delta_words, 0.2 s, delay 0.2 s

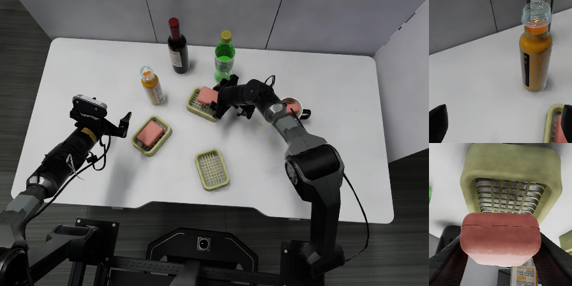R 9 842 413, -53 79 32, -40 10 -91, 55. L -280 746 330, 19 57 80, 93 17 -33, 98. Camera 921, 1 95 30, 100 -1 0

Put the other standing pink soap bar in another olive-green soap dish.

R left 11 down 5 away 2 tipnear 2 cw 2 tipleft 3 close 13 L right 0 open 1
